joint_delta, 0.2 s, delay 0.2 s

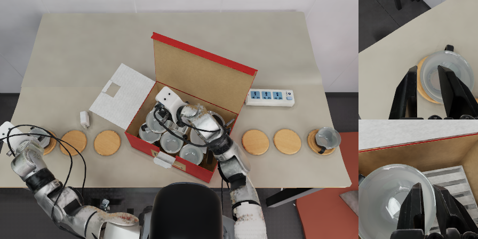R joints -75 -8 24 16 24 74 25, 365 90 147, 40 64 -66, 85 -52 1, 10. L joints -29 66 30 43 -51 58 23, 264 527 99, 41 61 -67, 83 -56 -1, 21. Camera -6 5 876, 43 4 -90, 6 -100 -1

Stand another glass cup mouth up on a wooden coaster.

R530351481362553530594490 L662533589304397637391501
